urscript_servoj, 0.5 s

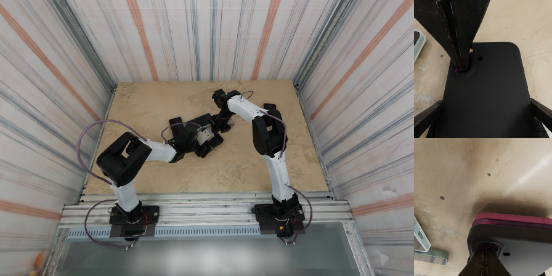R joints 27 134 110 -65 -23 81, 376 -39 35, -16 35 -92, -82 -57 -8, 0. L joints -40 106 45 23 12 10, 326 -8 32, 46 -64 -62, -82 -58 0, 75. Camera -114 -2 849, 50 0 -87, -1 -100 0
servoj([0.4731, 2.3316, 1.9212, -1.1374, -0.3988, 1.4215]) # right
rq_move(255) # right
servoj([-0.6918, 1.8584, 0.7838, 0.3975, 0.2098, 0.1667]) # left
rq_move(49) # left

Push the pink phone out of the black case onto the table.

servoj([0.4670, 2.3809, 1.8966, -1.1430, -0.3721, 1.4106]) # right
servoj([-0.6906, 1.8353, 0.7957, 0.4540, 0.2171, 0.1703]) # left
rq_move(104) # left
